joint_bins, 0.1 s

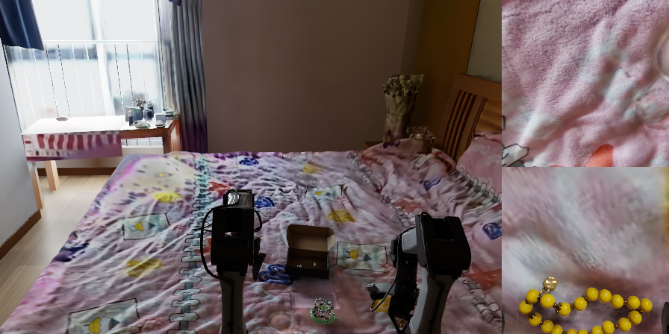R joints -10 88 45 -53 3 -68, 203 -277 46, -10 -3 -99, 84 -53 -7, 92. L joints -6 95 82 -77 0 18, 290 201 174, -1 0 -100, -40 -92 0, 92. Camera -704 233 897, 93 -6 -36, -6 -100 0

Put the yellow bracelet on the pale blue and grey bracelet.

128 128 128 128 128 128 236 128 128 128 128 128 128 240
